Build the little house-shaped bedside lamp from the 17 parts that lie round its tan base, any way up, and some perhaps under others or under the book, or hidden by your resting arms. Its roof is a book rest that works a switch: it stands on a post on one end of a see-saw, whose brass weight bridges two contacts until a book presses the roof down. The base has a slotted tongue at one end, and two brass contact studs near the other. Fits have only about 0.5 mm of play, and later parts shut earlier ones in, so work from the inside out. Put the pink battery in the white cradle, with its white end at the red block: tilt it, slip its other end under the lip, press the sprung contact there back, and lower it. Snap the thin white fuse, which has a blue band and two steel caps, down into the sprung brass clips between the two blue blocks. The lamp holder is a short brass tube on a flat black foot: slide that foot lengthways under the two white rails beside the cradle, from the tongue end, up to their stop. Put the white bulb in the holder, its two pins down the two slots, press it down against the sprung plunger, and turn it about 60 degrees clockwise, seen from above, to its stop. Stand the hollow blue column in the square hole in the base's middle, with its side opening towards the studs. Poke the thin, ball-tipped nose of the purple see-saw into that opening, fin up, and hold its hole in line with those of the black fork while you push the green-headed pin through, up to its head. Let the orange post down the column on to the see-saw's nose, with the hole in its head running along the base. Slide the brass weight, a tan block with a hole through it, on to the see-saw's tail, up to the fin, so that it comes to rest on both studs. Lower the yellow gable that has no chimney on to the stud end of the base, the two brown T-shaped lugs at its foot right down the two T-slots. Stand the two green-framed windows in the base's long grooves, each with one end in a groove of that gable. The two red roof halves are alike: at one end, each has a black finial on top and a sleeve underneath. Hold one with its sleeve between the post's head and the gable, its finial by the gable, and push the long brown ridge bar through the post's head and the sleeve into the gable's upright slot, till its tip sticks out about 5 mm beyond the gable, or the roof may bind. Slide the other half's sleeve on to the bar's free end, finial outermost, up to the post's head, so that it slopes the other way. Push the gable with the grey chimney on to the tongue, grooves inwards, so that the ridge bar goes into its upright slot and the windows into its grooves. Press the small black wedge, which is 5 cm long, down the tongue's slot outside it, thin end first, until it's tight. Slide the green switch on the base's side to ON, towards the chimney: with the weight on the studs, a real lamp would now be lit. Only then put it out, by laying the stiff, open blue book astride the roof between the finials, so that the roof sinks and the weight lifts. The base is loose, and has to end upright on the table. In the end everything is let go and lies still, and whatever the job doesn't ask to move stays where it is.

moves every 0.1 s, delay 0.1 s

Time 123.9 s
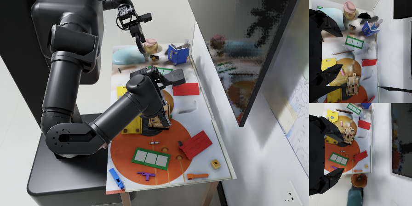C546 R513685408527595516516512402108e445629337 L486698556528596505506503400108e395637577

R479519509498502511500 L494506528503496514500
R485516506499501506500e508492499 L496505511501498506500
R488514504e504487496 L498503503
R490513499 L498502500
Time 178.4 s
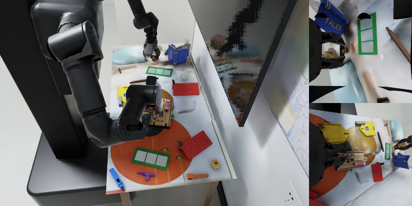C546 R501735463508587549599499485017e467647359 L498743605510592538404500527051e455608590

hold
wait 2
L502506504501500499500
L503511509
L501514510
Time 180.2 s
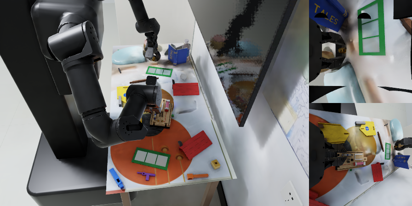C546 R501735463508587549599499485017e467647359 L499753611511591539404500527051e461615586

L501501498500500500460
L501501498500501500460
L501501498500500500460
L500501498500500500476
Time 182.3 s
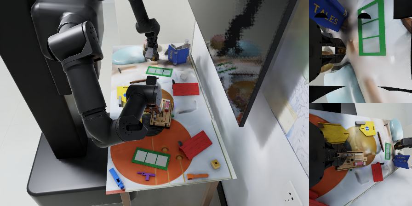C546 R500735462506587549599502485017e467647359 L500754611511591539404500527025e461615586

R485492501503504517500 L500485501
R487497501503505517500 L500480502
R485500501503505517500 L501476501
R484502501503505517500 L501475500
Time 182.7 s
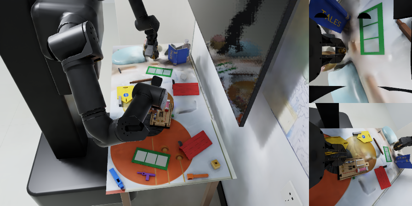C546 R492733462487584552594527480017e468648359 L499748611511591539404500527025e457611588

R484503500503505518500 L503480487494496496490
R484504500503505518500 L505485473488491493490
R484505500503505517500 L505490467486489491490
R483505501503504518500 L508493465487490490490
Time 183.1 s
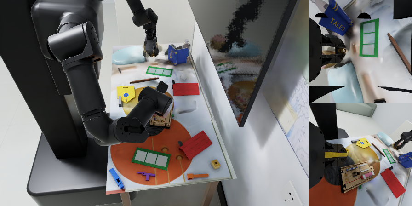C546 R485734462469576557582552475017e467649361 L499741604513594530402508519025e449606592

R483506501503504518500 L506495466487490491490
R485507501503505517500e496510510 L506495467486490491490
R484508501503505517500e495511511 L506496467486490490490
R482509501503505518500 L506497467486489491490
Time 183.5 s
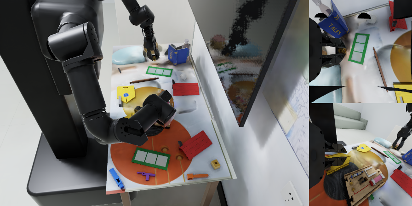C546 R477736462454563563564572474017e467652364 L502739590523596514403523501022e440607595

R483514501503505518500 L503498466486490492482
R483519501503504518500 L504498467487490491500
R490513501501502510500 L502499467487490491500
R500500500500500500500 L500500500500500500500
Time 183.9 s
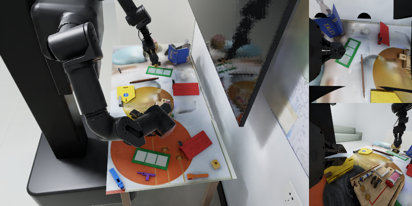C546 R470742462444547568541587474017e466656369 L504738574537593498409536478000e435608595

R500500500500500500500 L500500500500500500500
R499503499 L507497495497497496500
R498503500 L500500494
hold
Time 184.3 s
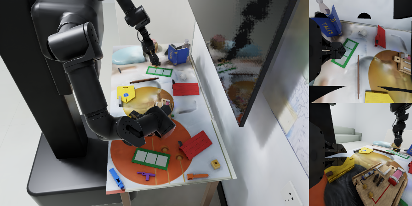C546 R470742461444547568540587473017e466656370 L505738574537593498409536478000e434608595

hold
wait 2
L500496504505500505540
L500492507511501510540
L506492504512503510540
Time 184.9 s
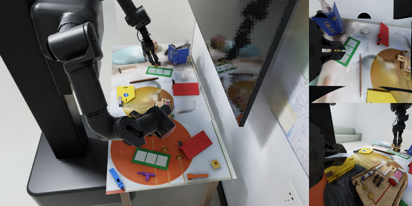C546 R469742462444547568541587473017e466656370 L503738576531595504407531479016e437608595

L506497504511503510526
L503501506512503511514
L503503507512503512506
L501505508512502512500
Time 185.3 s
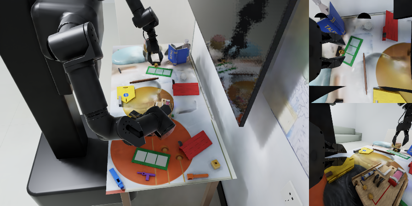C546 R469742462444547568541587473017e466656370 L504737579516597519403519487050e451606592

L502506509512502511500
L501504505508501507500
L501504503505501504500
L499506504504501504500
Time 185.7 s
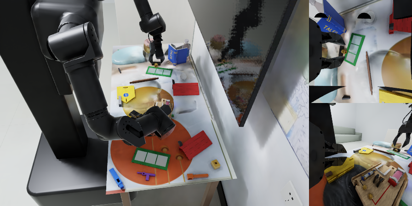C546 R470742462444547568541587473017e466656370 L504740581503595533401507491050e466608584

L500507503505501504500
L500507504505500505500
L500507503504501505500
L501504503503500503500
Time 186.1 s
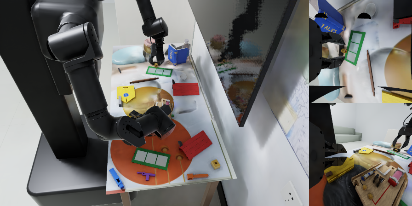C546 R470742462444547568541587473017e466656370 L504742582498593538400501492050e470610581

L499501501
hold
hold
hold
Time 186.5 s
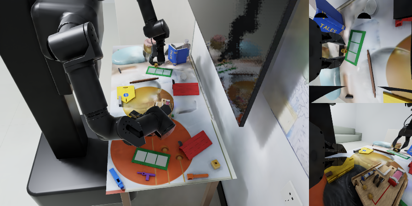C546 R470742462444547568541587473017e466656370 L504743583497592539400500492050e472611580

L498505507497506500500
L497510514494512500500
L494506516496507501500
L497507510
L502510505
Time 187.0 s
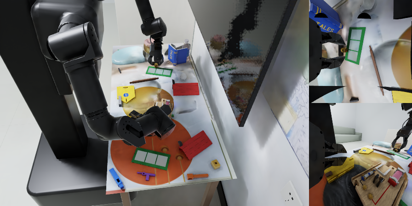C546 R470742462444547568541587473017e466656370 L503746586500594534400499503050e469610582

L500512505
L500510503
L501508503
L501507502
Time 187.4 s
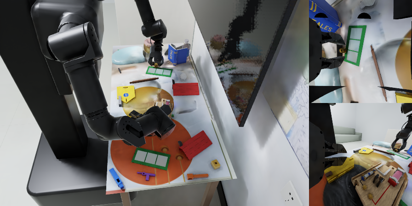C546 R470742462444547568541587473017e466656370 L503750588500594534400499503050e469613581

L501506502
L500505501
L501505501
L501505501
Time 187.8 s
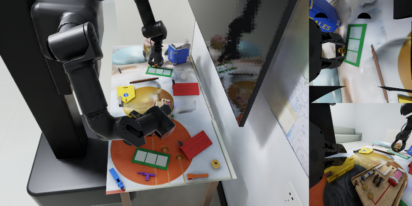C546 R470742462444547568541587473017e466656370 L503752589500594534400499503050e470614580

L501503501
hold
L501500499500500500460
L501500499500500500460
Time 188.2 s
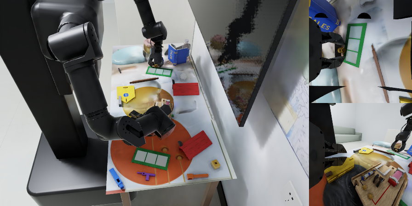C546 R470742462444547568541587473017e466656370 L503753589500594534400499503046e470615580

L501500500500500500460
L500500500500500500476
L500500500500500500476
L500500500500500500476
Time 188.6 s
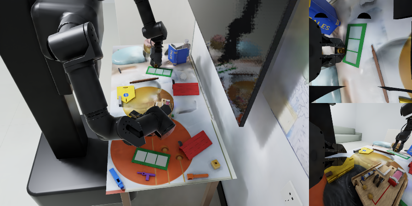C546 R470742462444547568541587473017e466656370 L503753589500594534400499503024e470615580

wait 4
L500496500
L500492500
L501485501
L500481501
L501477501
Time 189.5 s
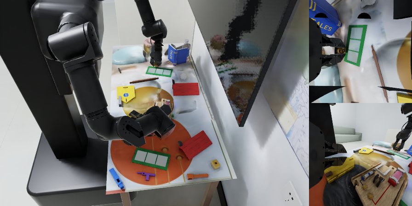C546 R470742462444547568541587473017e466656370 L503749589500594534400499503024e469612582

L501475501
L502480489495496495490
L503485477490492491490
L503490472488490490490
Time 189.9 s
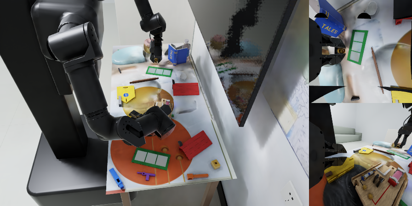C546 R470742462444547568541587473017e466656370 L503741586502596530400503499024e463607586

L506493470488490489490
L505495471487490489490
L502497471487490489490
L502498471488490490490
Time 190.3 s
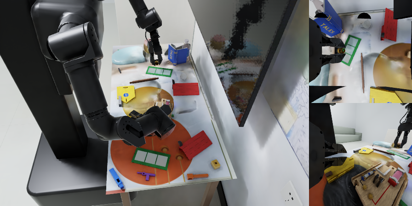C546 R470742462444547568541587473017e466656370 L505738575515598513403517482024e452607591

L502498470487491490490
L503498471487491489490
L500499472488490490490
L500499471488491490490
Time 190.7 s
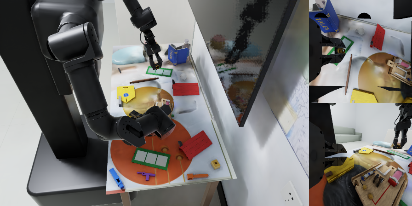C546 R470742462444547568541587473017e466656370 L507738563530596499411527464024e444609594

L501499471487491490490
L500500472487490491490
L500500473488490491490
L500501474488490490490
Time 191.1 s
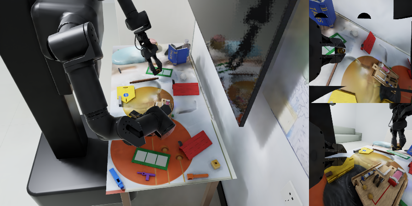C546 R470742462444547568541587473017e466656370 L508737550545588487422532447024e440611594

L499502474488490490490
L498503473488491491490
L497503473488491491490
L497504474488491491490
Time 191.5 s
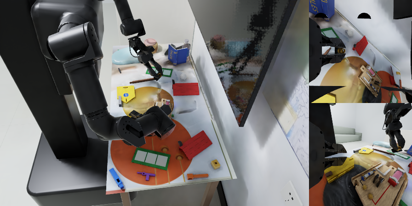C546 R470742462444547568541587473017e466656370 L510736538563575479438532428024e442617592

L497505473488491491490
L498504473488491491490
L498504472488491491490
L498505473488491491490
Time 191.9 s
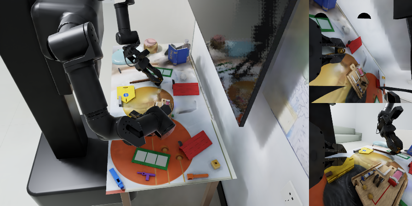C546 R470742462444547568541587473017e466656370 L511736528575562477452527417024e447626588

L498505472488491491490
L499505473488490491490
L499505473488491490490
L499506475489492491490
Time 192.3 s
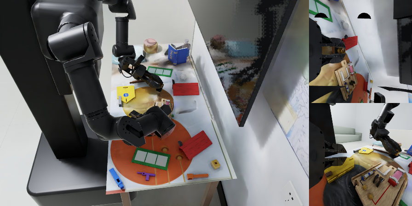C546 R470742462444547568541587473017e466656370 L512736515587544479469516406025e449644576

L499506480491492493490
L500504484492494494490
L500505487494495495490
L500506492496496496490
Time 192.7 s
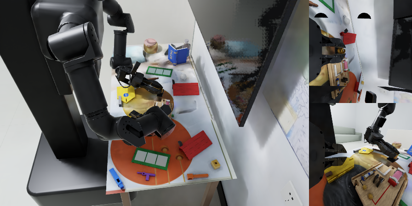C546 R470742462444547568541587473017e466656370 L512738508592534482479507403025e448655566

L500504492496497497490
L500503494497497497490
L500503494497498497490
L500503494497498497490
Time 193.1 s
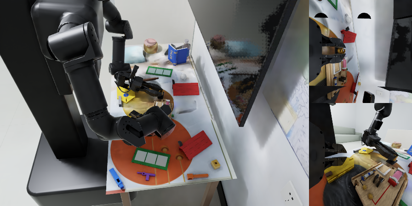C546 R470742462444547568541587473017e466656370 L512739504595528485483502401025e445662558

L500503495498497498490
L500502496
hold
hold
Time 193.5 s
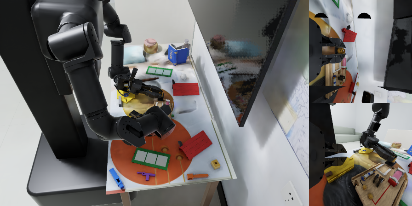C546 R470742462444547568541587473017e466656370 L512740503595526486486501401025e444664554

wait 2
L500503499
L500506497500501501490
L499505497
L500504498500501501490
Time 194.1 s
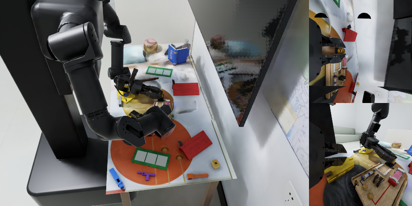C546 R470742462444547568541587473017e466656370 L512741502595527486486500401025e443665552

L499506497500501502490
L499505497
L498503498
L498501498
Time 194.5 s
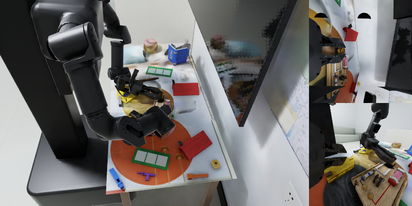C546 R470742462444547568541587473017e466656370 L513743502595528486485500401025e443665552

L498501499
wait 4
L499501498
L499501497
L498501496
L498501495
L498501494
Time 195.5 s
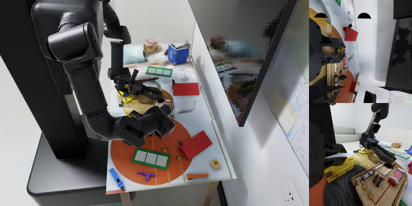C546 R470742462444547568541587473017e466656370 L512743501595528486485500401025e443665552

L498501494500500499490
L498501494
L499501496
L499501497
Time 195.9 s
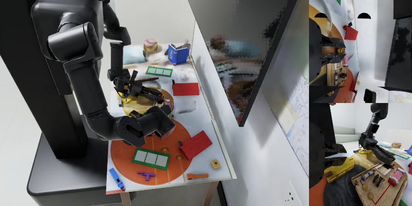C546 R470742462444547568541587473017e466656370 L512743499595527486485500401025e443666550

L499501495500501499490
L499501497
L499501498
hold
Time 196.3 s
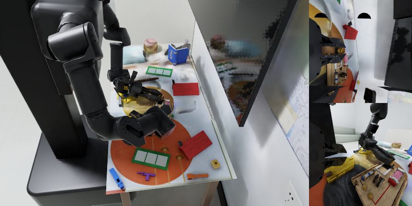C546 R470742462444547568541587473017e466656370 L512743498595526485485500401025e442667549

hold
L499501495
L498501491
L498501489500500500514
L498501489
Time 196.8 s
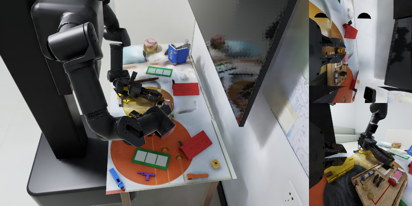C546 R470742462444547568541587473017e466656370 L511743496595526485485500401025e442667548

L498501490
L500499492499500499494
L500499491499500499490
L500499491500500499492
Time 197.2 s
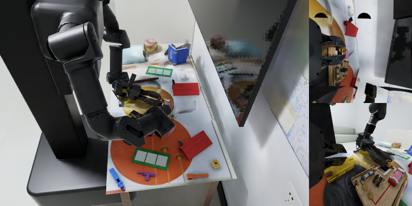C546 R470742462444547568541587473017e466656370 L510744492595526484484500401032e442668545

L502498495
L502498497
L502498495
L502498494
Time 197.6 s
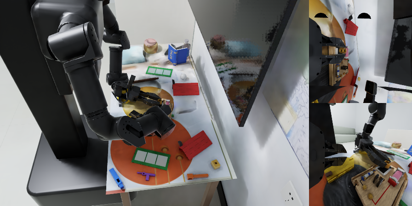C546 R470742462444547568541587473017e466656370 L509744489595526484484501401027e442669544

L502498495
L502499498
L501499498
L501499498
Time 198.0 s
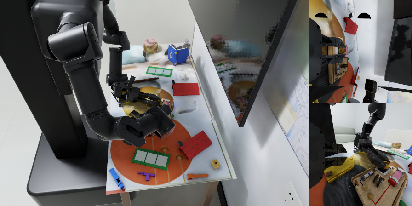C546 R470742462444547568541587473017e466656370 L509744487595526484484500401027e442669543

L502499499
L502499499
L502499499
L502498499
L502498499
L502498500
L502498500
L502498499
L502498499
L502498500
L502498500
L502498499
L502498499
L502498500499501499512
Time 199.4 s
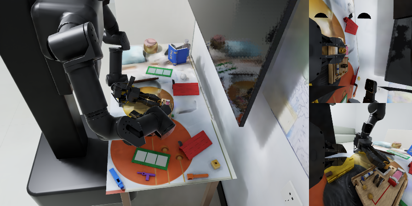C546 R470742462444547568541587473017e466656370 L509744487595526485484500401027e442669543

L502498500499501499512
L502499500500500500509
L502499500
L503498501
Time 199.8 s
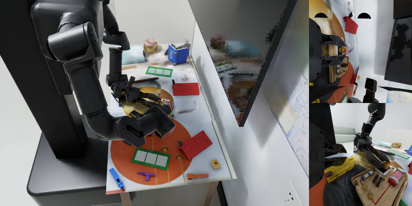C546 R470742462444547568541587473017e466656370 L509744486595526483483500401038e442669543

L503498503
L503498503
L503499502
L503499502
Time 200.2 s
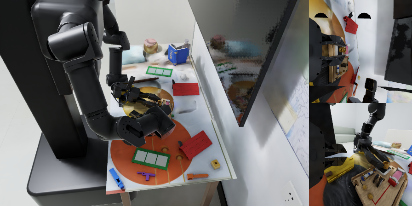C546 R470742462444547568541587473017e466656370 L509744487595526484483500401038e442669543

L499497503
L494496503
L487495504
L482494505
L473493506
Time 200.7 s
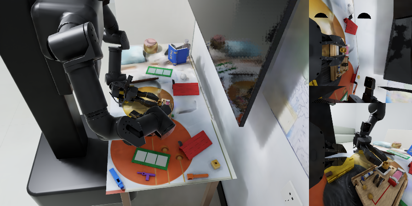C546 R470742462444547568541587473017e466656370 L505742487595525484483500401038e441668545

L468492507
L475487515505500504530
L486481523511502507530
L504478526512503508523e509463557
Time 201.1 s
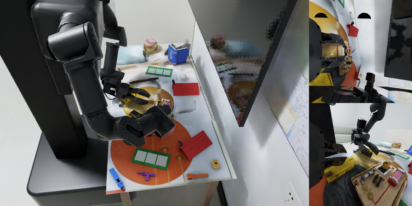C546 R470742462444547568541587473017e466656370 L493739492594530485482506402052e440664555

L513482522513503509509e506463548
L520484524513501509500
L523484522513502508500
L523487521514503508500
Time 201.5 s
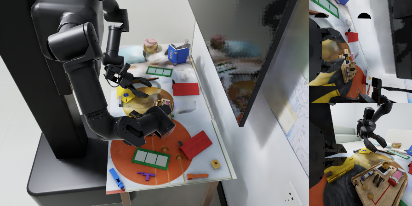C546 R470742462444547568541587473017e466656370 L497734503588547489476524406068e443649574

L523488522514503509500
L525488522514503508500
L526488522514503508500
L526489521514503508500
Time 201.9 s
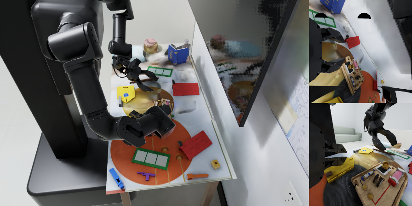C546 R470742462444547568541587473017e466656370 L504732512579561497466539415068e448637582

L529488521514503507500
L530490521514503507500
L531490522514503507500
L531491521514503507500
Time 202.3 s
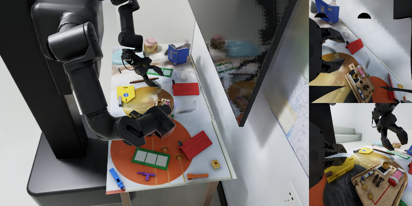C546 R470742462444547568541587473017e466656370 L512731522569572508455551426068e453628584

L531492520514503507500
L532493521515503507500
L533494522515503508500
L533496522515503508500
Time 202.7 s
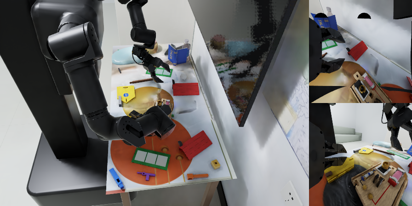C546 R470742462444547568541587473017e466656370 L521730531559578521444558441068e463624581

L533497523515503507500
L532500523515503507500
L532501523515503508500
L529504523515502508500
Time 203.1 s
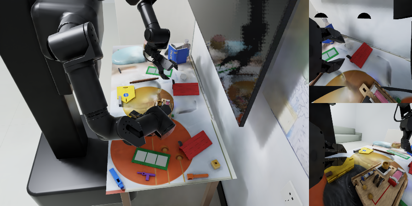C546 R470742462444547568541587473017e466656370 L531731540550579535433561458068e476622572

L526506521513502507500
L519505516509501505500
L514506512507501502500
L511510508505501502500
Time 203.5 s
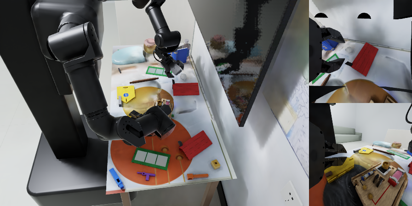C546 R470742462444547568541587473017e466656370 L540734547543577547426560470068e485622562

L507512506503500502500
L506509506503500501500
L505507504502500501500
L504506502502500501500
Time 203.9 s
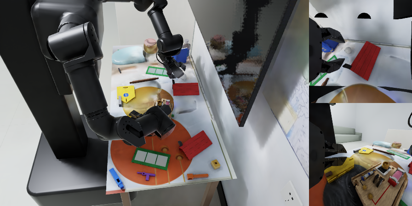C546 R470742462444547568541587473017e466656370 L542738550542576550424559474068e487624557

L505505503
L504506503502500501500
L504506503
L503504501
